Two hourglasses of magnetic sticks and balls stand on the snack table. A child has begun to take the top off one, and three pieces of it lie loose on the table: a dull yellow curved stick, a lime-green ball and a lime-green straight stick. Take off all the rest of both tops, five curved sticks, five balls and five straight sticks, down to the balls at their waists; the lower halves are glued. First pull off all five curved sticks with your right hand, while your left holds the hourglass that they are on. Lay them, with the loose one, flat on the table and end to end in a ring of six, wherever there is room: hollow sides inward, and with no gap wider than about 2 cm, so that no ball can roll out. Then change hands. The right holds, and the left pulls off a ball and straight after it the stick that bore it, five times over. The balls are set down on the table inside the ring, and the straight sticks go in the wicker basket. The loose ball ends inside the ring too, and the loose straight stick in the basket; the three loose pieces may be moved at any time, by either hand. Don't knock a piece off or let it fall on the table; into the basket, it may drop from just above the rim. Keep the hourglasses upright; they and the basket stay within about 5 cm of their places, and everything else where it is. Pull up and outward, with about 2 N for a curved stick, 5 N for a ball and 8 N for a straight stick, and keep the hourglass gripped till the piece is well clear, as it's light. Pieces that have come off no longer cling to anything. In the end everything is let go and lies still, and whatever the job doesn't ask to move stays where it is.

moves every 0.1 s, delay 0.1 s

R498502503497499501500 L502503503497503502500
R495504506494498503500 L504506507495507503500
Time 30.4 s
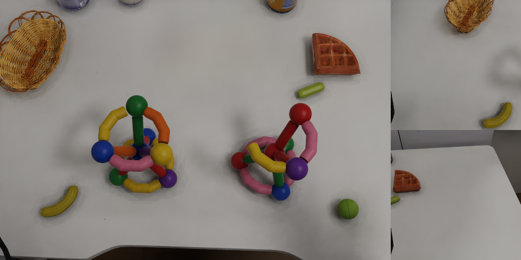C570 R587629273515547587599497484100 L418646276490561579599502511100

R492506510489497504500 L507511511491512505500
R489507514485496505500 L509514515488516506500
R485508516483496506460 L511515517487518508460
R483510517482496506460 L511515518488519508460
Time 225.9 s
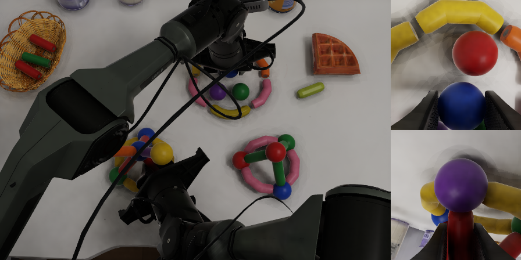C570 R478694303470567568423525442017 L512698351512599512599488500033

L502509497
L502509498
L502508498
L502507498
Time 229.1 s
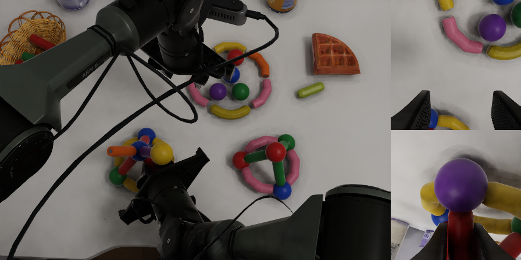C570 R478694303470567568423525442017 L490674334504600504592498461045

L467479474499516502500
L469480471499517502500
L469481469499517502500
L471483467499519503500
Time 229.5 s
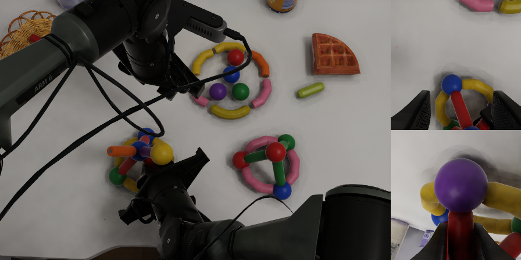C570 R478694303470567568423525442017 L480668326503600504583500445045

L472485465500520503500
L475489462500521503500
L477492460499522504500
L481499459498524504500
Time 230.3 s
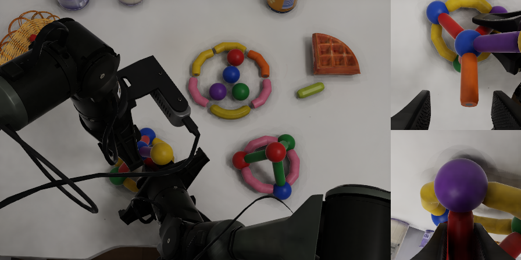C570 R478694303470567568423525442017 L467663304499600501552501415045

L499514492500505500500
L500514495500504500500
L500513498
L500514499
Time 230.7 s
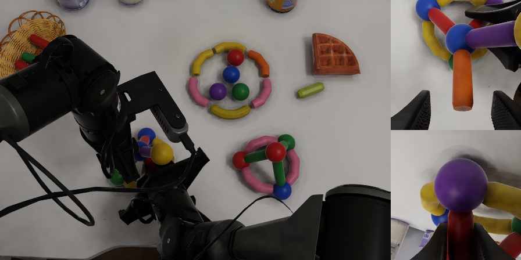C570 R478694303470567568423525442017 L466668302498600501548501413045

L500514499
L500513498
L499513498
L499513498
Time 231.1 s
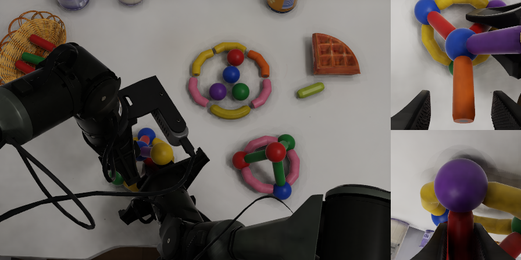C570 R478694303470567568423525442017 L466671302499600502548502412045

L499513498
L499512498
L499509498
L498506498
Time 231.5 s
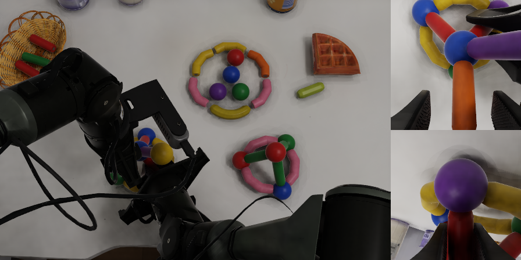C570 R478694303470567568423525442017 L467673302499600502548502412045

L498505497
L498504497
L499504498
L499502499
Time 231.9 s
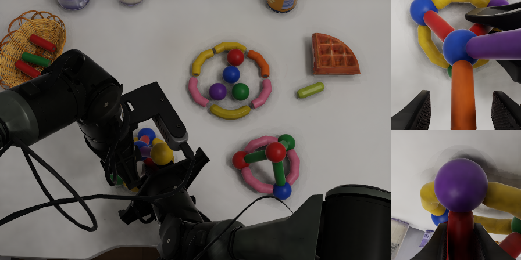C570 R478694303470567568423525442017 L466674302499600501547501412045

hold
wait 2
L501501500
L502502500
L502502501
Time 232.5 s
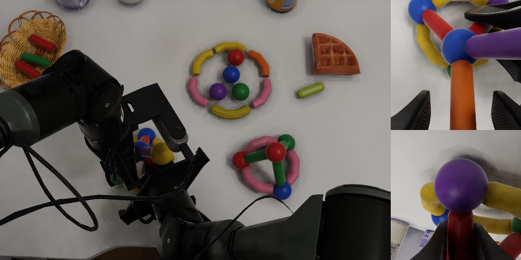C570 R478694303470567568423525442017 L466675302498600501547501412045

L501502500
L501501500500500500462
L501500500500500500462
L501500500500499500476
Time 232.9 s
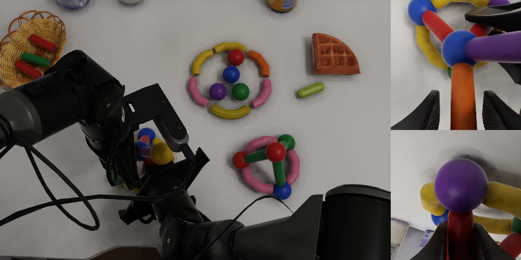C570 R478694303470567568423525442017 L466675302498600500547501412024

L501500500501499500492
L501500500500500500492
L501500500500500500492
L500498499
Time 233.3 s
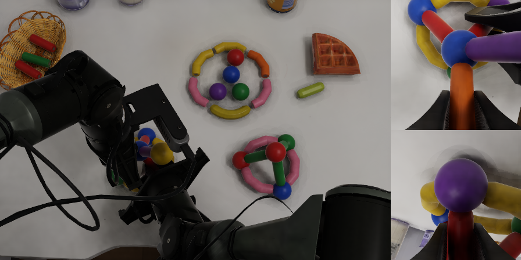C570 R478694303470567568423525442017 L466675302498600500547501412016

L499497499
L498496498
L497494498
L494490496
L492486495
L488476493
L485466491
L487469492
L492481496
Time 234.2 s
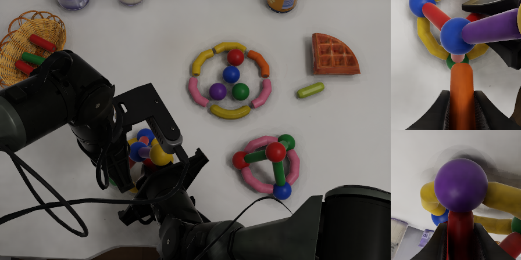C570 R477694303470567568423525441017 L464670300498600501547501412016

L496491499
L497493501
L497493501
L498495501
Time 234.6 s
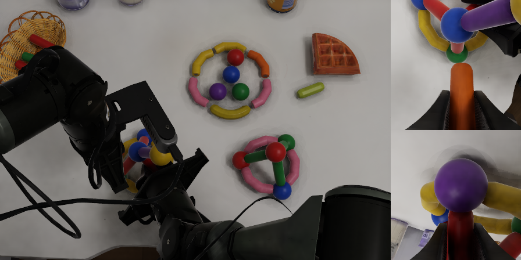C570 R477694303470567568423525441017 L463668299498600500547501412016

L499497500
hold
hold
hold
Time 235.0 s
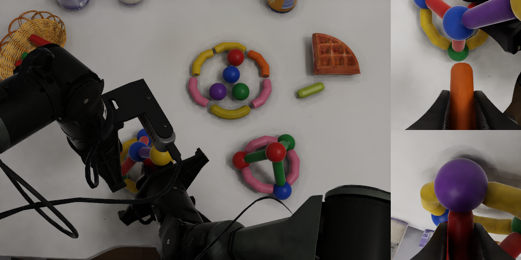C570 R477694303470567568423525441017 L462667299498600501547501412016

hold
L497501507501495500490
L493502513501490500490
L488504522501483500490
L485507527501479500490
L483510529501476500490
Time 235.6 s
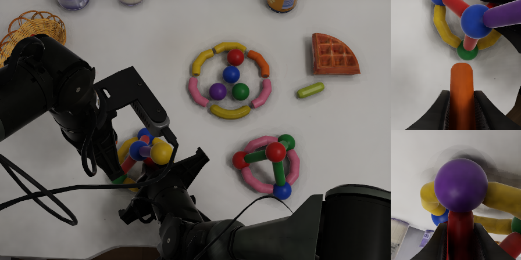C570 R478694303470567568423525442017 L460666303499600502556502417016

L482511530501475500490
L482511532502475500490
L482511532502475500490
L481511532503475500490
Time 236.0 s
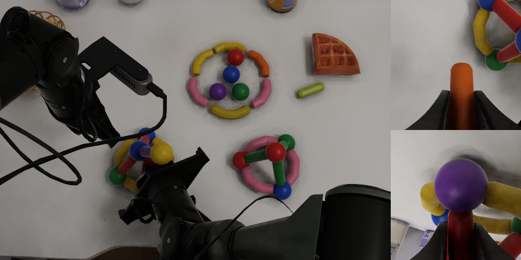C570 R478694303470567568423525442017 L453668313498600502576503435016

L480511531503475500490
L479511531503475499490
L479511531503475499490
L479511531503475499490
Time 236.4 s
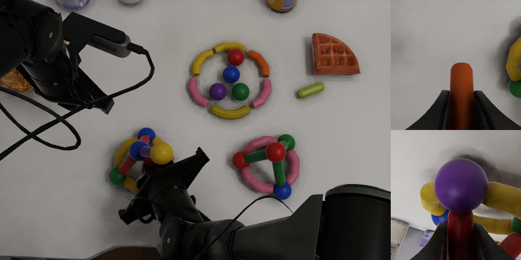C570 R478694303470567568423525442017 L447670322497600504591505459016

L479510532503474499490
L479510532503474499490
L479510532503475499490
L479510532504475499490
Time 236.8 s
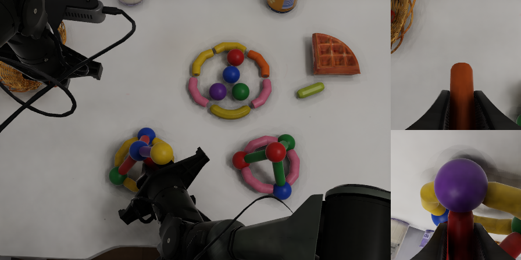C570 R478694303470567568423525442017 L440672332496600506599505486016

L479510532504475499490
L479509532504475499490
L479509532504475499490
L478509532504475498490
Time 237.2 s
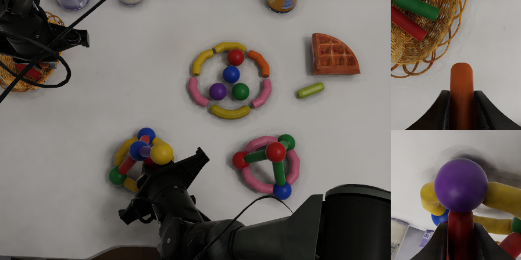C570 R478694303470567568423525442017 L433674342494599509599505513016

L477510532504475498490
L476512531504475498490
L476513531504475499490
L479518527503478499490
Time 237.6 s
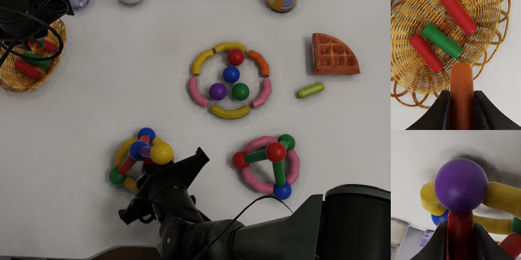C570 R478694303470567568423525442017 L426676353493599511592502539016

L482520523503481499490
L486520518502485499490
L491515513502490499490
L496515509502495500490
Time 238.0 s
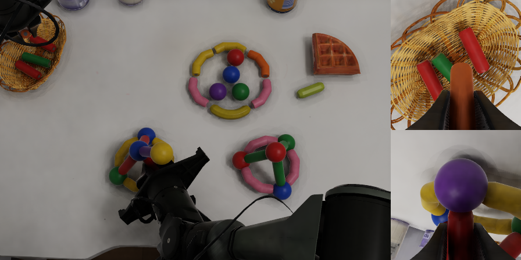C570 R478694303470567568423525442017 L420681359491599512582501557016

L498516506
L500517505
L500518503
L500519501499498500490
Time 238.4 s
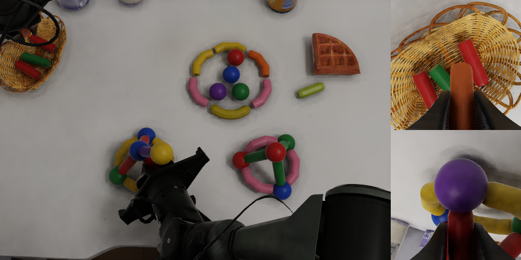C570 R478694303470567568423525442017 L419683361491599513581500559016

L500518500
L500518500
L500516500
L500513500
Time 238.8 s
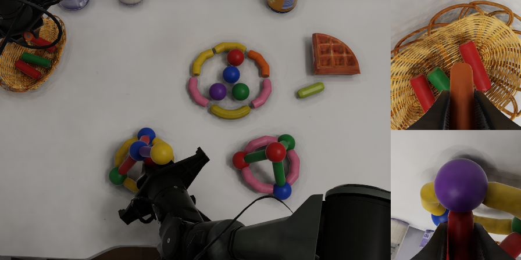C570 R478694303470567568423525442017 L419686361491599513580500560016

L500511500
L500509500
L500509500
L500509500
L500509500
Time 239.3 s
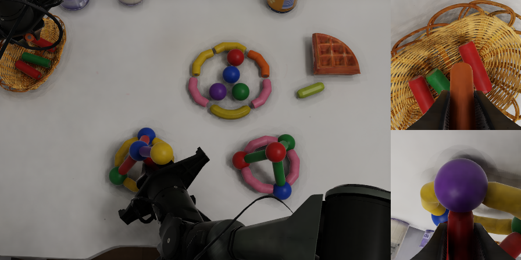C570 R478694303470567568423525442017 L419687361491599513580500560016

L500507499
L500504499
hold
hold
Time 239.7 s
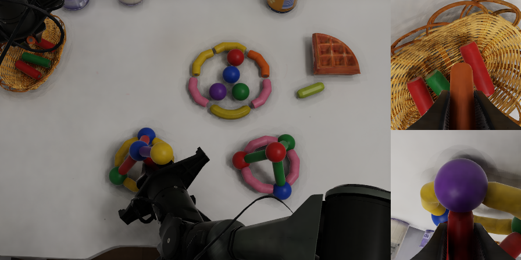C570 R478694303470567568423525442017 L419689361491599512580500560016

hold
L500500500501500500517
L500500500500500500517
L500500500500500500512
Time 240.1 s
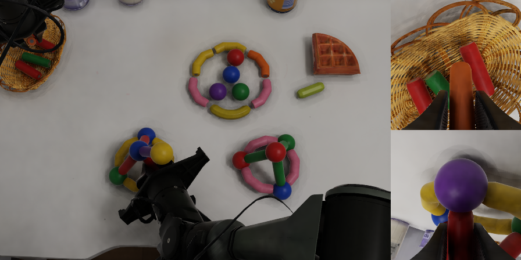C570 R478694303470567568423525442017 L419689361491599512580500560025

hold
hold
hold
L500491500
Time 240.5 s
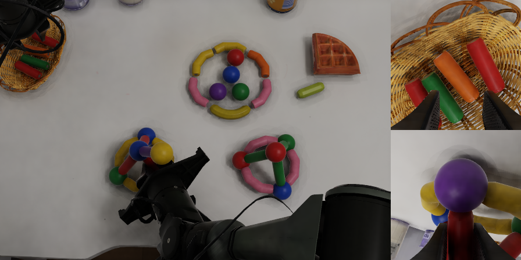C570 R478694303470567568423525442017 L419689361491599513580500560031

L500482500
L504473496
L509466493499502499500
L518465487499503499532
L526467482498505498532
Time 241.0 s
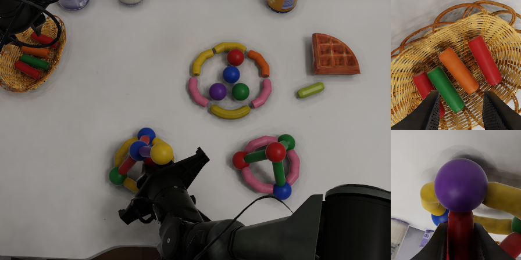C570 R478694303470567568423525442017 L419683360490599512579501561038

L534472477497506498519
L536478473496507498500
L536482470496506498500
L535483470496506498500
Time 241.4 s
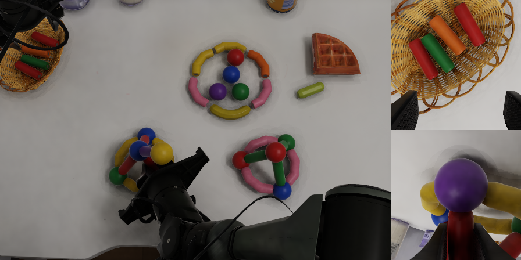C570 R478694303470567568423525442017 L427675354491599511583502555063

L535483469497506497500
L535483469497506497500
L535483468497506497500
L534484468498505497500
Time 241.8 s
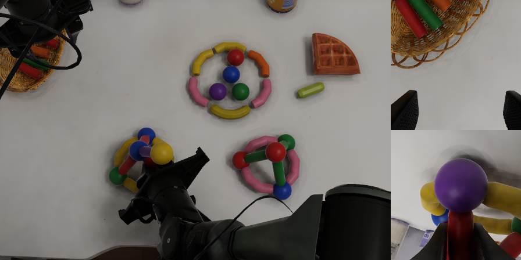C570 R478694303470567568423525442017 L437670346493599509587502549063

L534484468498505497500
L534485467498505497500
L534485467499506497500
L534486467499506497500
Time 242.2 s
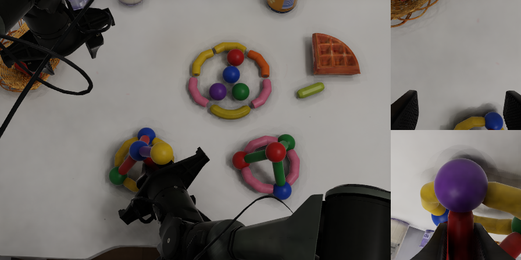C570 R478694303470567568423525442017 L447665336495600508590501544063

L533486467499506497500
L533487467499506496500
L533488467499506496500
L533488466499506496500
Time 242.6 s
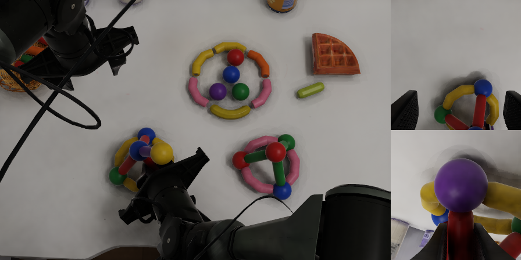C570 R478694303470567568423525442017 L458661327499600509593498537063

L533489466499506497500
L532489465499506497500
L531490464499507497500
L530491464499507497500
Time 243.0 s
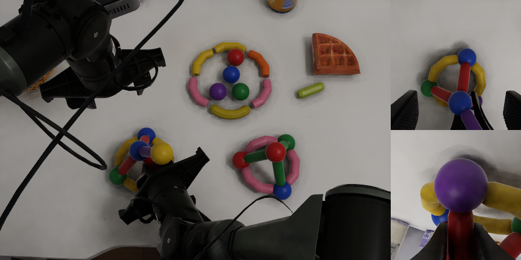C570 R478694303470567568423525442017 L468658318502600509595495530063

L530493463499507497500
L529495462499507497500
L527498463498506497500
L525501465498506497500
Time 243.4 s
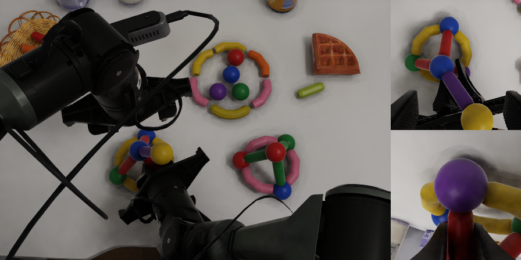C570 R478694303470567568423525442017 L477656307505599509597493522063

L517501475498504498500
L512507484499503498500
L509512490
L507516494
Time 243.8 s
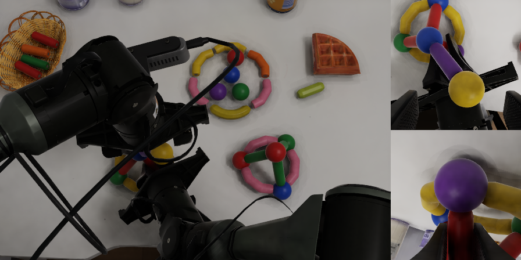C570 R478694303470567568423525442017 L482658300506600507598493518063

L506516496
L505514498
L505513498
L504512497
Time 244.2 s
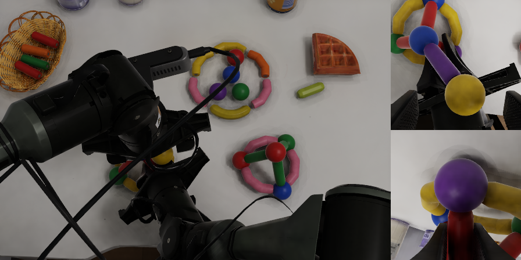C570 R478694303470567568423525442017 L483662300507599508598491517063

L504511497
L503511497
L503512497
L503510497
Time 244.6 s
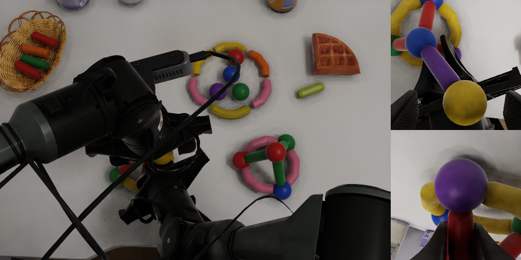C570 R478694303470567568423525442017 L483665300507599508598491517063

L503508497
L503505497
L502504497
L502503497
